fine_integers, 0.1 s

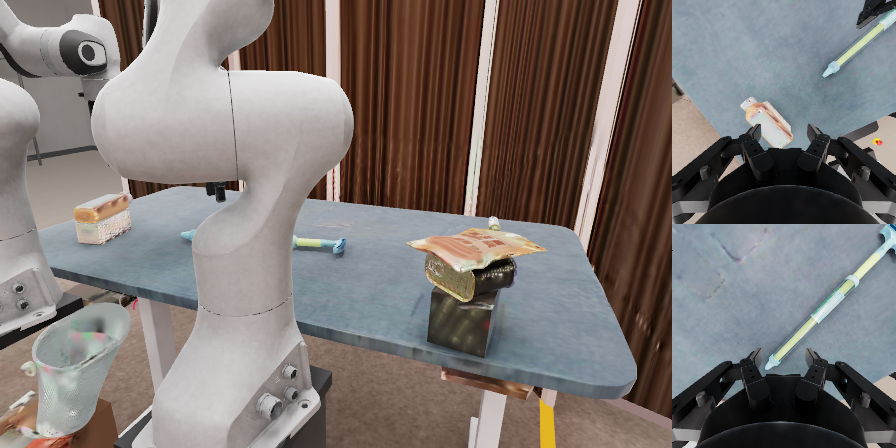R 429 152 123, 3 -2 -100, -53 -85 0, 67. L 350 387 192, 0 2 -100, -45 -89 -1, 73. Camera -355 -527 393, 86 38 -33, 41 -91 0
42898,15157,12287,30048,-8664,586,6693,34961,38726,19151,-30396,7284,120,7265

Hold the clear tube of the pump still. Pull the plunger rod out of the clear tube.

43178,5794,12388,28815,-12434,31,6103,36911,30540,16656,-29259,11405,150,6764
